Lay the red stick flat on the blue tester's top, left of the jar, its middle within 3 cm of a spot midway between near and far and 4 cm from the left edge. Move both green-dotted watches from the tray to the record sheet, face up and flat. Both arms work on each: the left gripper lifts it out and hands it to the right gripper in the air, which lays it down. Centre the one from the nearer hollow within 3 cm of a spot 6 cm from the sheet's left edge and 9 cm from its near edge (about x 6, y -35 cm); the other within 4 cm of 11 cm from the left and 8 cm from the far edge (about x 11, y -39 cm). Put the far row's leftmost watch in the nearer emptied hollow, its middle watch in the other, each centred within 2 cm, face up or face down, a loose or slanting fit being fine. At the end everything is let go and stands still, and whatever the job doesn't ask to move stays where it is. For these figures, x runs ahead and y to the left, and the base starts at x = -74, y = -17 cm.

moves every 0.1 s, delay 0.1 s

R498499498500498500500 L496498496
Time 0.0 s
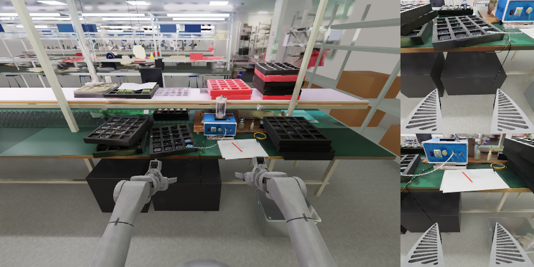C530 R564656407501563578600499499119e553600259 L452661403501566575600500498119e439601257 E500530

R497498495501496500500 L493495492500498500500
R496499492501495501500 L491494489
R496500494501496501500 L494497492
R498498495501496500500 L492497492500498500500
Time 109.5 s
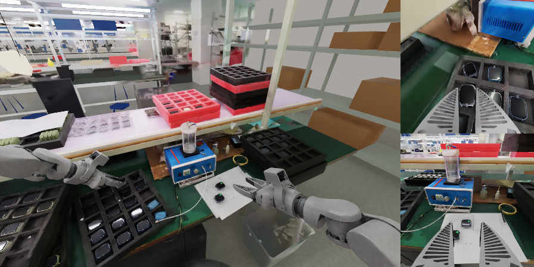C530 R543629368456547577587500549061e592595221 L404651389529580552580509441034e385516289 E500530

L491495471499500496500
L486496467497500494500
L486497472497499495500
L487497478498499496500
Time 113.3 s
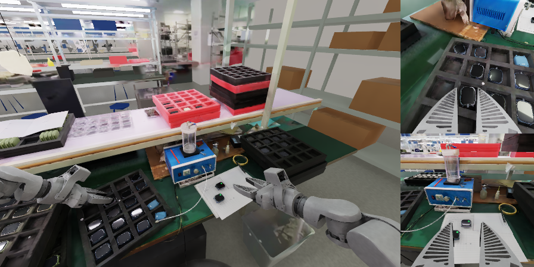C530 R543629368456547577587500549061e592595221 L397652370535580548581500441040e379518275 E500530

L502485502497503503500
L501487503495504505500
L501489499492506507500
L501489497490508509500
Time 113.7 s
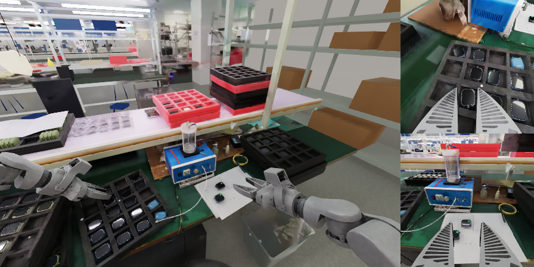C530 R543629368456547577587500549061e592595221 L398647371532586541578500437040e380512276 E500530

L501486497489510510500
L501485497488510511500e515477528
L500486498488509511500e516481526
L500493492488508510500
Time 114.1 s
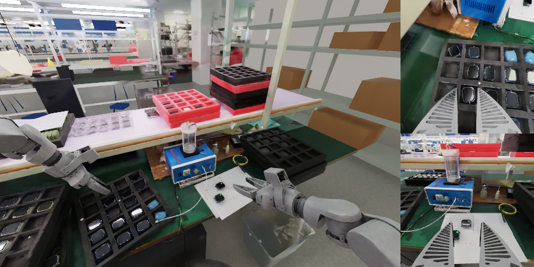C530 R543629368456547577587500549061e592595221 L399639371524594524569501427040e386503285 E500530

L498496491490506508500
L498495495493505507500
L498498497496503504500
L498500498
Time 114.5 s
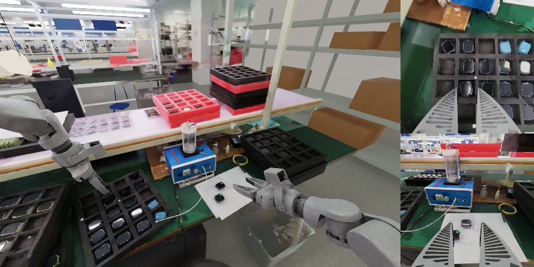C530 R543629368456547577587500549061e592595221 L399637370517598514563500423040e391499292 E500530

L498501497
L499501498
L499501498
L499501498
L498501498
L499501499
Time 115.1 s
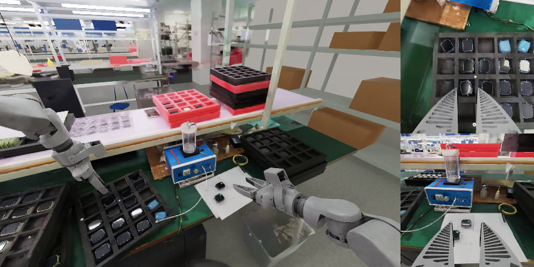C530 R543629368456547577587500549061e592595221 L398637369516598513563500422040e391499293 E500530

hold
hold
hold
hold
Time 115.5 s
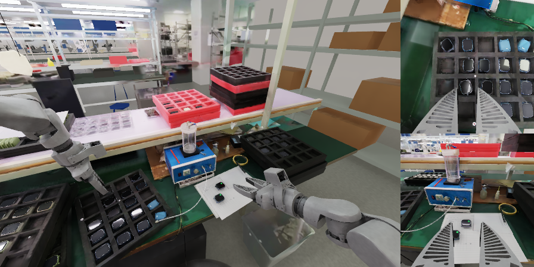C530 R543629368456547577587500549061e592595221 L398638369516598513563500422040e391499293 E500530

hold
hold
hold
hold
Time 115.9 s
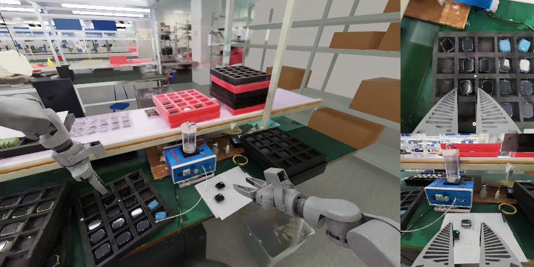C530 R543629368456547577587500549061e592595221 L398638369516598513563500422040e391499293 E500530

hold
hold
hold
hold
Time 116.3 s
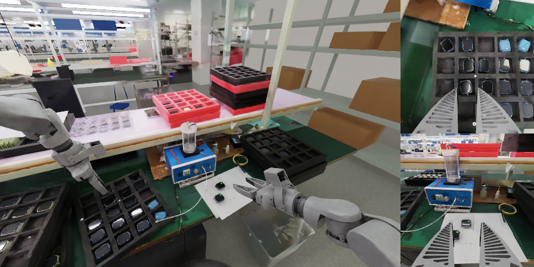C530 R543629368456547577587500549061e592595221 L398638369516598513563500422040e391499293 E500530

done
